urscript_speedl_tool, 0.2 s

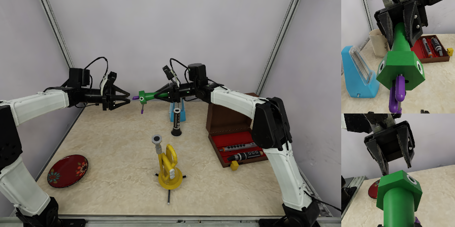R -56 381 580, -98 12 -13, -10 25 96, 26. L -181 385 562, 96 21 20, 18 8 -98, 35. Camera 659, 0 64 77, 100 0 0

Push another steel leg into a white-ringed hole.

speedl(in_tool([0.000, 0.000, 0.000, 0.00, 0.00, 0.00]), a=5) # right
rq_move(212) # right
speedl(in_tool([0.003, -0.003, -0.001, 0.01, -0.02, -0.01]), a=5) # left
rq_move(159) # left
